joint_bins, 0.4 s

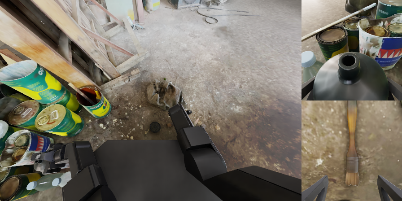R joints -14 -7 7 -57 -52 -70 26, 460 -152 66, 3 -8 -100, -94 -35 0, 69. L joints -6 3 41 80 30 59 12, 212 548 190, -24 91 -34, 97 25 -1, 82. Torso joints 315. Base. Camera 217 26 785, 50 0 -86, 0 -100 0

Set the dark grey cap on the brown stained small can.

128 128 127 135 121 134 125 179 126 121 116 123 151 132 145 105 128 128 128 128
